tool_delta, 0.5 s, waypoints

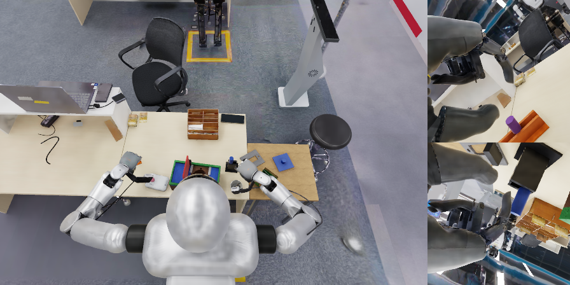R 146 1285 525, -6 91 41, -73 -32 60, 24, tips 45 126 102, 41 156 116, 15 109 55, -1 115 59, -24 114 57. L -419 1236 550, -26 90 36, -47 21 -86, 37, tips 42 -118 95, 44 -152 129, 17 -105 64, 1 -110 63, -23 -110 63. Camera 1402, 0 88 48, 100 0 0

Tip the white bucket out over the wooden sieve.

R550425502494492483498l500500500 L500500500500500500503t500500499i500501500r500500500
